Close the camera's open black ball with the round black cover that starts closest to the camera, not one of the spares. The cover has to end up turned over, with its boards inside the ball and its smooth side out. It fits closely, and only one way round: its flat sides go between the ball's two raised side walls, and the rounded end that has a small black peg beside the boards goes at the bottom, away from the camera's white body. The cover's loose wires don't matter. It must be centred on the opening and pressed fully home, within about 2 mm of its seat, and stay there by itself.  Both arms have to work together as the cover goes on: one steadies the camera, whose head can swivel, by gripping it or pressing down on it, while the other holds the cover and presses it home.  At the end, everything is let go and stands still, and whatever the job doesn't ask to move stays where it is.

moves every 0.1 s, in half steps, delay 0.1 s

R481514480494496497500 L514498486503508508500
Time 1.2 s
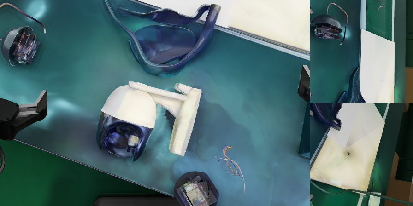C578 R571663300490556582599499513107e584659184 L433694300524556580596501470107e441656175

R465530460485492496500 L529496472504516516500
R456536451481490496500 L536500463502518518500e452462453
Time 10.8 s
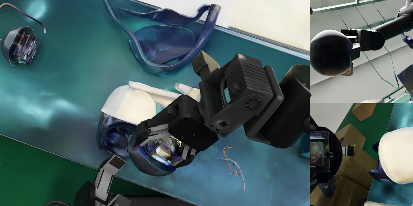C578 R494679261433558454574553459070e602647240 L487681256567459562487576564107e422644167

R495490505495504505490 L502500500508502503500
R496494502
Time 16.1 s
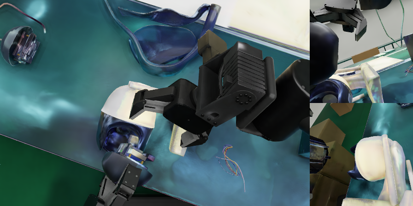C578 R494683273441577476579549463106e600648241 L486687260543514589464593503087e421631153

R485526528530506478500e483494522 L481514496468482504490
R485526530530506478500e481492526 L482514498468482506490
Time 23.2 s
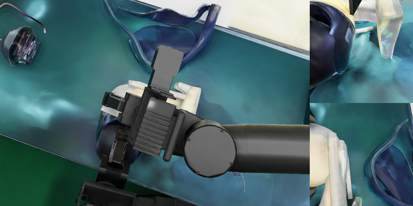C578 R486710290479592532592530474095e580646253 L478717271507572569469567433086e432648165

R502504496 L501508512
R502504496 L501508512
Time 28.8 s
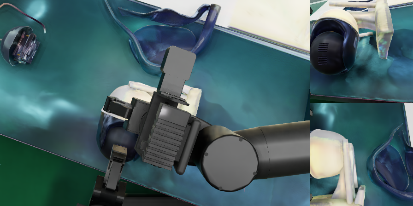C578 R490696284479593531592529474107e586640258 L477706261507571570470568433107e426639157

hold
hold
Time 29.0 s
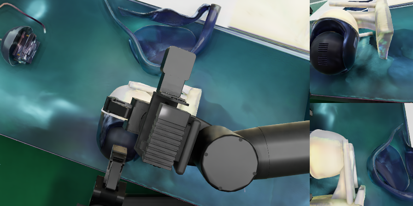C578 R490696284479593531592529474107e586640258 L477706261507571570470568433107e426639157

hold
hold
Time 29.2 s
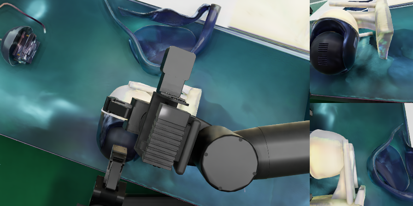C578 R490696284479593531592530474107e586640258 L477706261507571570470568433107e426639157

hold
hold
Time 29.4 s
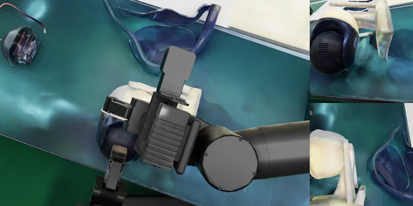C578 R490696284479593531592530474107e586640258 L477706261507571570470568433107e426639157

done
